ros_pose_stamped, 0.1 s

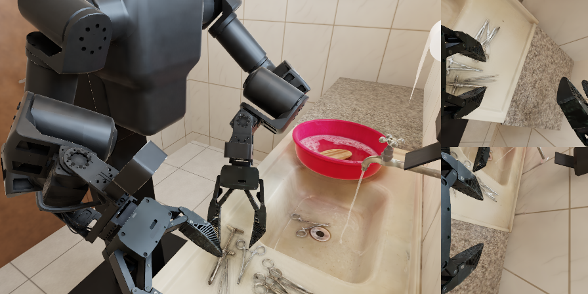R 372 -335 306, 77 22 -60, 25 -97 -2, 95. L 309 -170 205, 20 -54 -82, -94 -34 -1, 60. Camera 496 -549 675, -44 75 -49, 86 50 0
right_pose: {position: {x: 0.3725, y: -0.3352, z: 0.3059}, orientation: {x: -0.886, y: -0.109, z: -0.445, w: 0.068}}
right_gripper: {position: 0.0946}
left_pose: {position: {x: 0.3095, y: -0.1701, z: 0.2050}, orientation: {x: 0.781, y: -0.548, z: 0.249, w: 0.168}}
left_gripper: {position: 0.0602}

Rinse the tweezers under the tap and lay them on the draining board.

finished: true
